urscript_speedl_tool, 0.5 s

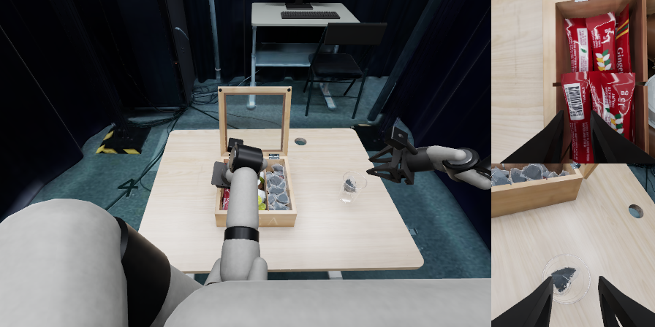R 346 482 458, -63 64 43, 40 -21 89, 39. L -58 577 483, -19 86 47, 97 22 -2, 23. Base. Camera 653, 0 72 70, 100 0 0

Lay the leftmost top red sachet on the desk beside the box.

speedl(in_tool([0.001, 0.004, -0.004, -0.01, 0.00, 0.00]), a=5) # right
rq_move(140) # right
speedl(in_tool([0.001, 0.002, 0.001, -0.01, 0.01, 0.00]), a=5) # left
rq_move(191) # left
set_base([0.000, 0.000, 0.000])
